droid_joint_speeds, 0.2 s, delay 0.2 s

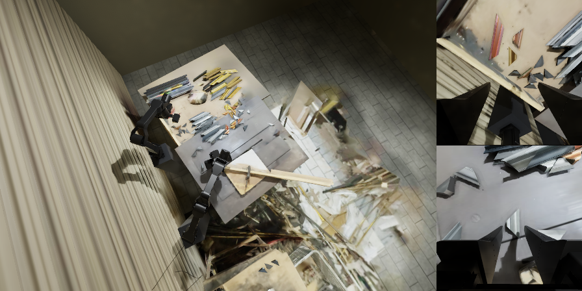R joints 41 138 120 -52 -15 -42, 380 87 83, 7 40 -91, 100 -9 3, 38. L joints 47 89 64 -65 0 -1, 178 500 129, 1 2 -100, 75 -66 -1, 86. Camera 296 -107 1340, 10 22 -97, 91 -42 0

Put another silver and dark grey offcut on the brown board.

[0.03, 0.10, 0.01, 0.10, 0.01, 0.03, 0.56, 0.00, 0.00, 0.00, 0.00, 0.00, 0.00, 0.00]
